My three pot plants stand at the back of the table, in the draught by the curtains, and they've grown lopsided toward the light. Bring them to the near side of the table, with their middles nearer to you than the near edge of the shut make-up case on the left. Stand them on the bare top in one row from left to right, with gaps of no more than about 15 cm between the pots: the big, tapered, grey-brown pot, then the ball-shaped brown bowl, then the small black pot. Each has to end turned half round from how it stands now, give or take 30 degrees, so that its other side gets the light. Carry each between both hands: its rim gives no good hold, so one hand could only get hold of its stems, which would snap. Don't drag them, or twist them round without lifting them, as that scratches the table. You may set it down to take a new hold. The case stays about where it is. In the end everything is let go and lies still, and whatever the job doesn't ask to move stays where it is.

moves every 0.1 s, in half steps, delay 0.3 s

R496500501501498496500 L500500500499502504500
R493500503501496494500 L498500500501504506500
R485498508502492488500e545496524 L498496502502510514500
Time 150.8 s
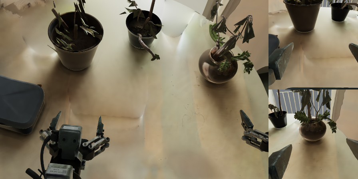C556 R595679366478525594597496524089e633659206 L490683357508528596600497492088e479660194

R476498510503488480500e555498532 L494498501502514523500e442484508
R467498513506482475500 L490496500503518529500e431480511
R465496514507482473500 L490498500503520531500
R465496514507482473500 L490498500503520531500
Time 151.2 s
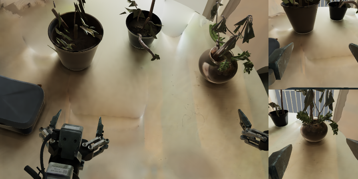C556 R592678367475525594595487529089e638659210 L490682358512528595599507486088e473658195

R463494516507482473500 L490500500503520533500
R465498516507482473500 L490498500505520533500
R463496516509480473500 L490498498505520531500
R465496514509482473500 L490500498503520531500
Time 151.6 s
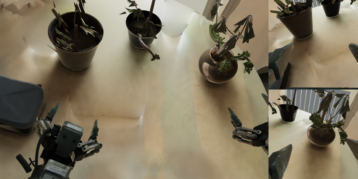C556 R585678370469526591586467539089e647660218 L489681358519529594591530472088e460653197

R465496514509482473500 L490500498505522531500
R463496514509480473500 L488496498505522531500
R467498517509482471500 L486500498505520531500
R467496517509482471500 L490496500507520532500
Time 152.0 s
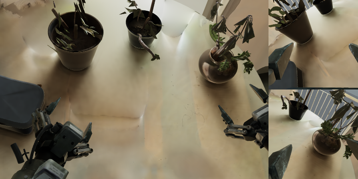C556 R578677373462527588572448547089e654660228 L488679358527530591576552460088e449647200

R465496514509482473500 L488500498505520531500
R467494515511482473500 L488498498507522532500
R467496515511480473500 L488498500507522530500
R469496515511480473495 L488500500507522530495
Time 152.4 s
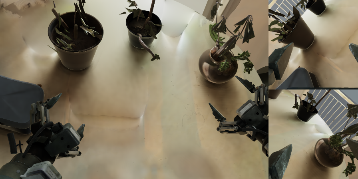C556 R571676375457530585553432551089e660659240 L487678358534533588555569453088e439640204

R469496517511482473495 L488498500507522530495
R467494515510482475494e507498552 L488498500507522530494
R469494515510482475500 L486496502509522530500
R469494515512480476500 L486496502509522530500
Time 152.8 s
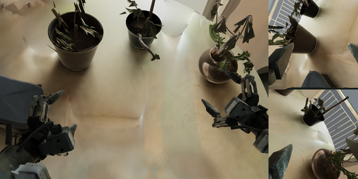C556 R565676378451533581531420551085e665658251 L486677358541536584530581450085e432633208

R469494515513480474500 L485498504509522528500
R471496515513482474500 L487496504509522528500
R469492515514480476500 L483496505511522528500
R469494515512480476494 L485494508512524526494
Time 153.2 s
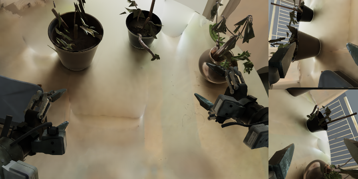C556 R559676380447536577508412547082e666657262 L485675358547540579502589454082e426627212

R471496515512480476494 L483498507510522526494
R471494515514480476494 L482494511512522526494
R473496516514480476500 L484492511514524527500
R473494514514480478500 L482494513514524527500
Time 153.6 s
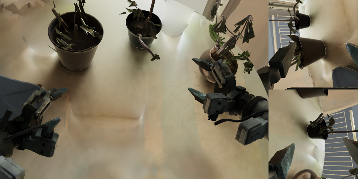C556 R553675383443539572486409538078e667655272 L483675358552544573476590463078e422622216

R475496514514480478500 L484494513512524524500
R473498514514480476500 L484496513512524524500e473448542
R473496516514480476500 L481498515514524525500e474438546
R471494513516480478495 L482502513514524525495
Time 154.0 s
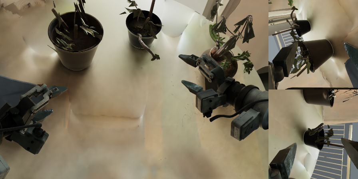C556 R547674385439542567466409525075e666653281 L481673360557547568454586479075e418616223

R475494514516480480495 L482504513512524524495
R474498512514478480500 L481500517512526524500
R475496514516480478500 L478498521514526523500
R475498514516480478500 L476502522514524523500
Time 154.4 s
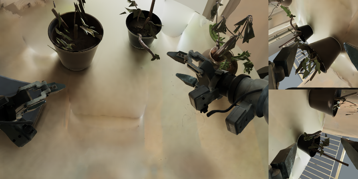C556 R542674388436545563448415509072e664651290 L479673362560551562436577498072e414604233

R474498512516478480500 L476508520512524524500
R475498514516478480500 L478508521512526522500
R475498514516478480500 L478508523514526523500
R476496512516478480500 L475506528514526523500
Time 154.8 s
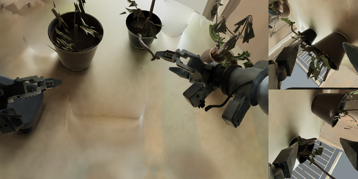C556 R537674390434548558436424490071e662648297 L476672366563554556426564520071e412589246

R476498512516478480500 L479504531515528521500
R474498512517478481500 L476504534517526521500
R476500512517478483500 L476506534517526521500e515482557
R476500510515478482500 L476506534515528519500
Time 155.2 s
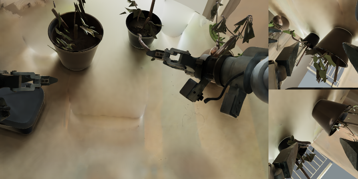C556 R533674392433552552428437471071e659646304 L472673371565558549424549543071e414578261

R478502512515478482500 L475504538515526519500
R474500512515478482500 L473506542517526521500
R476504510516478480500e488458545 L477504543517528519500
R474502510515476482500e492448547 L476506545517528519500
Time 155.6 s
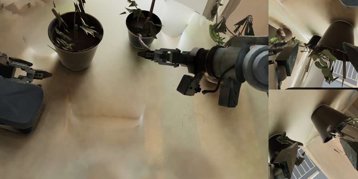C556 R528674394431555547427451451071e656642312 L468674377566562542429532563071e417574273

R480504513517476481500 L474508544517528519500
R482506513517478481500 L476506547515528517500
R476508508515476482500e482446544 L475506551515528517500
R476508510515476482500e482434548 L473508552517528517500
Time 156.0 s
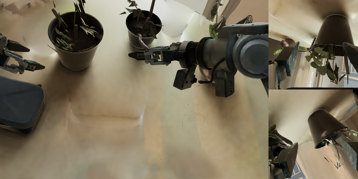C556 R523675397431559543432468434071e653634320 L464675385566566536443513581071e423573286

R481508517516476480500 L473508552517528517500
R480508513513478484500 L474508548515526517500
R484508511513482486500 L479504543514522515500
R487508506510486488500e483444530 L480504535510516512500
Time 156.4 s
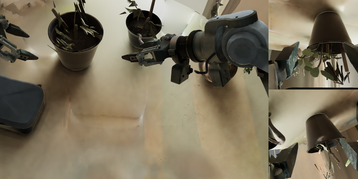C556 R518676398432563537442484420071e649625327 L460677394565570529461497592071e429576298

R491504503505492495500e490444523 L486504520505508505500
R497502508505494493500 L491502517505508505500
R497506506505492493500 L491504517505510505500
R491504503505492495500 L495500519505510505500
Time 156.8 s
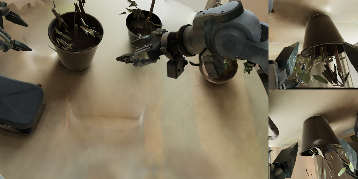C556 R515677400433566534450494414071e645618333 L457677401563573526474488596071e434580306

R493504505503494494500e487462516 L491502517505508505500
R493504503503494494500e485454516 L491502515505506505500e503522507
R497502508505494495500 L494504513503506505500e503524507
R495504503505494495500 L497498516504508503500
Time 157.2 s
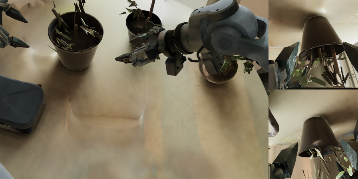C556 R514678400434568533454498411071e643613335 L455678404563574525481484597071e436583310

R497502504 L496500511504504503500
Re495484505 L497500508
Re497486504
hold
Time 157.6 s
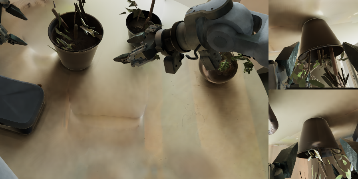C556 R513679401435569533457502410071e641608337 L454678407562575524486481597071e437586311

hold
hold
hold
hold
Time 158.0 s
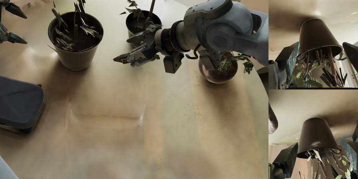C556 R513678401435569533457503410071e639606338 L454678407562575524486481597071e438587312

R480514509 L513516506
R462528520 L526532513
R454540521 L540544515
R456546519 L542544515
R456544519e442506517 L542544513
R456542519e441504514 L545542512
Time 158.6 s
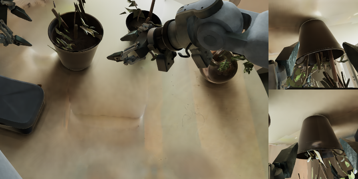C556 R507682404435568533457503410071e633608340 L459684409562575524486481597071e439589314

R464532518 L543534507
R466520519 L539522507e505518505
R474514512 L530514503e500514500
R481508507500498502500 L530504505501502496500
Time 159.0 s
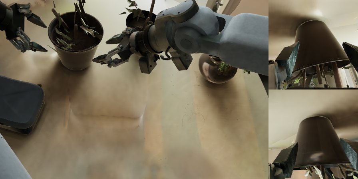C556 R498690408435569533457503410071e623610343 L467691412561575524486480597071e442592317

R484500499 L524502500
R479494494499498504500 L531500497499504496500
R475488492 L537498494499506494500
R469482489499496506500 L544496491499508492500
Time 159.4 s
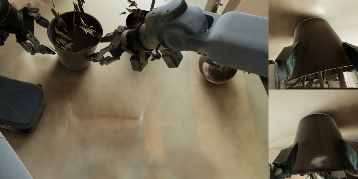C556 R495692411435569532457502410071e618611343 L470693413561575525485480597071e443594317

R467470488501496508500 L550486492499508492500
R464458486501496508500 L554476493499510492500
R464438486501496508500 L552458491499510492500
R464416488503496509500 L550444492499508492500e488476488
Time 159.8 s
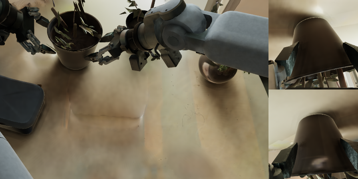C556 R494692411435569532457502410072e617611344 L470693413561575525485480597072e442593317

R464428488504494511500 L548460492499508494500e491486492
R464450488502494511500 L550482494499508492500
R464466486501494508500 L548496490499508494500
R464466486503494509500 L546498490499508494500
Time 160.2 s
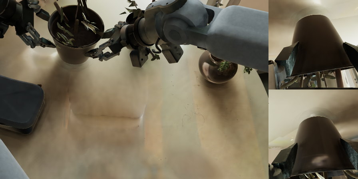C556 R494686411435569532457502410072e618609344 L471685413562575525485480597072e441591315

R462466485503494509500 L546498490499508494500
R462466485503494509500 L546498490499508494500
R462466483503496509500 L546498490499508494500
R462466483503496509500 L546498490499510494500
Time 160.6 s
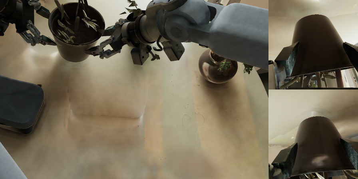C556 R495686411435569532457502410072e619609344 L471685413562574525485480597072e440590315

R462466483500494510500 L546498490497510493500
R464466486500494510500 L546496490497508493500
R464466488503494509500 L548496492499508494500
R464466488503496509500 L548496492499508494500
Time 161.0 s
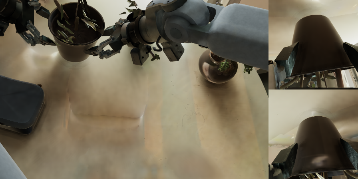C556 R495686411435569532457502410072e619609344 L471685413562574525485480597072e440590315

R464466486503496509500 L546496492499510494500
R464466486501494508500 L546496492499510494500
R464466486500494510500 L548496492499508494500
R464466488503496509500 L548496492499508494500
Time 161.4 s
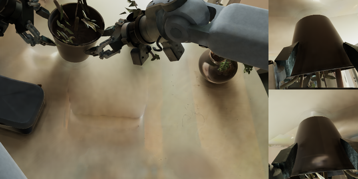C556 R495686411436569533457502410072e619609344 L471685413562574525485480597072e440590315

R464466488503496509500 L548496492499508494500
R468464482503492509500 L551494486499506494500
R475464478503490509500 L554494481499506494500
R485462467501486508500 L567490467499500492500
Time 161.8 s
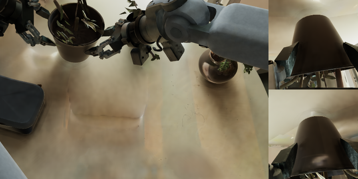C556 R495686411436569532457502410072e619608344 L471685413562574525485480597072e440590314

R493462458501480508500 L574488456499494494500
R500462451501470508500 L583482441499488492500
R505464446499464506500 L591478432499482492500
R493472456499476506500 L579480451499492492500
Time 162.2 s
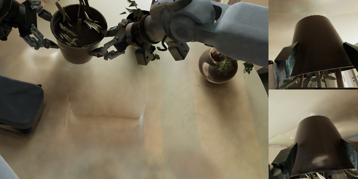C556 R498685408434569528462502407072e622606343 L474685409560574529478480596073e435585309

R493474458499474504500 L581474453499492492500
R496474451500462502500 L582472445499480492500
R503472446498458502500 L590470436501474492500
R501476443498458502500 L590468438501474492500
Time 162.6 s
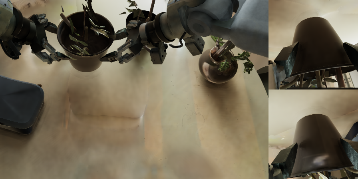C556 R504683403431570516479502402073e627601343 L480685401554575538463481591073e427578297

R502480441496458499500 L589466440501476492500
R500482441496458497500 L584466445503476494500
R498484439498458498500 L582466447505474495500
R501486437498458498500 L581464451505474493500
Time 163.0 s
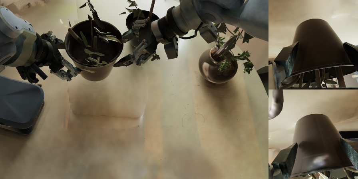C556 R511681398431573498505501400073e626596343 L489684389543575550440482578073e422575286

R501488437498458498500 L581466455505476493500
R501490437498458498500 L575466462507476493500
R502494438496460497500 L575468466507476495500
R504496438496460497500 L574470470507474495500
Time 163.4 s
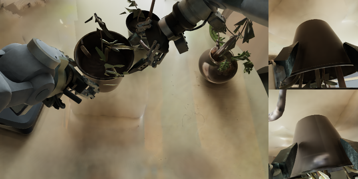C556 R517680392438577482529501404073e622593344 L497683378529576559422482561073e420577283

R505498436498460498500 L574472472509474493500
R507500436498460498500 L573474474509472493500
R509504435498458498500 L575478478509470493500e564512600
R513508437498456498500 L576480482509470493500
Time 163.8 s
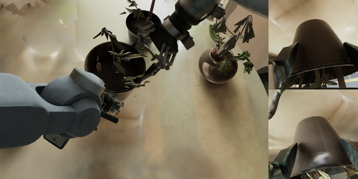C556 R522680387448580470551501414073e618591345 L507683368514576563410482541073e425579292

R510514441496458497500 L573488490509472493500
R507518444496464497500 L567492499509476493500
R496514453496476499500 L547488512507488495500
R491516458494480501500 L539492521507490495500e558488542
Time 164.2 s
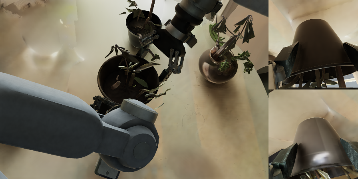C556 R528682382460582460571501430073e614591345 L518685359498576566403483518073e437583310

R491520460495478503500 L538498525509486493500e571484549
R488516463493484503500 L530494527509494495500
R484516463493488503500e478504500 L523494530509498495500
R480520462493490503500e478504500 L521500530509496495500e541482521
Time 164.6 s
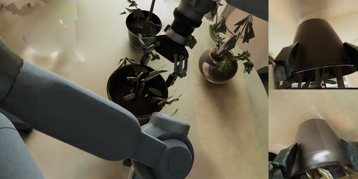C556 R531686379467584457579500439073e611592346 L524688356492576564402484507073e450586322

R484516465494490501500 L521498532509498497500e545474522
R481510468493492503500 L514492535509500497500
R481512468495494503500 L515494533509500495500
R481512466493494503500 L515494529509500495500e519488507
